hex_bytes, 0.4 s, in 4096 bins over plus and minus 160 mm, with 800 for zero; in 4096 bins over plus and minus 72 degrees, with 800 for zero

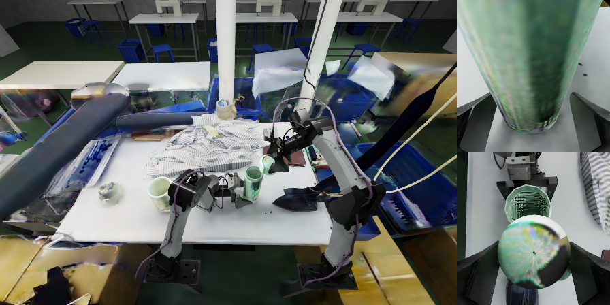R 157 586 464, -78 63 0, 1 1 100, 78. L 90 810 449, 100 1 5, 5 0 -100, 87. Camera 853, -1 75 66, 100 1 0

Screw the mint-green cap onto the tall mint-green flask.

8008008008008008009168007FD803800800800000
